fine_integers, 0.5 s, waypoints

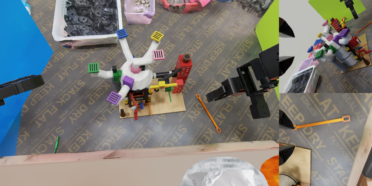R 478 -287 120, 7 35 -93, -29 90 32, 32. L 418 279 373, 61 -66 -44, 34 72 -61, 38. Camera 146 3 873, 42 0 -91, 0 -100 0
47759,-28690,11987,-4122,29471,5190,3193,41826,27942,37275,877,21737,-9604,3818

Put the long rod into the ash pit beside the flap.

48230,-30360,5901,-6412,31059,3582,3166,41824,27937,37279,876,21738,-9613,3878
